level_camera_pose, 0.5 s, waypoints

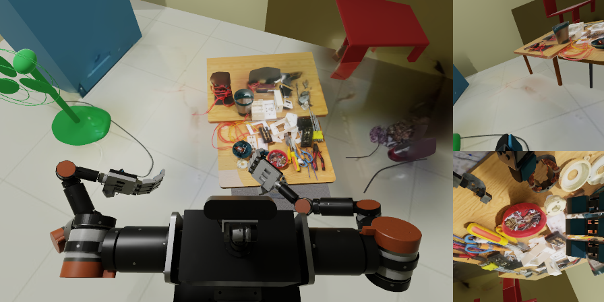R 176 1233 566, 51 70 50, 34 37 -86, 63, tips -100 -57 141, -116 -136 144, -87 -149 140, -61 -168 138. L -470 1143 528, -2 35 94, 100 1 2, 145, tips -104 35 147, -157 205 127, -127 222 126, -95 235 127. Camera 1303, -2 87 49, 100 2 0
R544808391551570550534537414063t500500500i500500500m500500500r500500500 L383786382498535594600501502145t500500500i500500500m500500500r500500500

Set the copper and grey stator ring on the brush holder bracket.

R544817391534577553543537418058i503504499m503504499r503504499
